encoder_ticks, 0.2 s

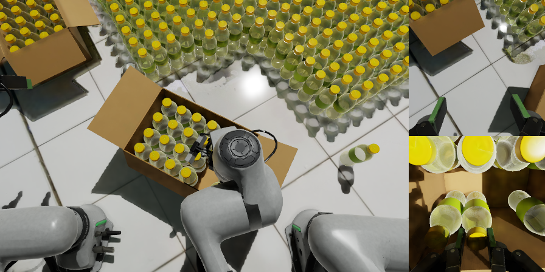R joints -3 -66 67 -159 60 105 -44, 160 -93 168, 0 0 -100, 89 -45 0, 36. L joints 6 -62 7 -161 1 125 10, 343 445 370, 44 -2 -90, 3 -100 4, 90. Camera 57 -47 925, 28 3 -96, 2 -100 -3
2015,1297,2805,236,2727,3240,1544,36,2113,1346,2130,215,2056,3473,2161,90

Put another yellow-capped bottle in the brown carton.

2018,1289,2766,249,2695,3212,1550,45,2113,1346,2130,215,2056,3473,2161,90
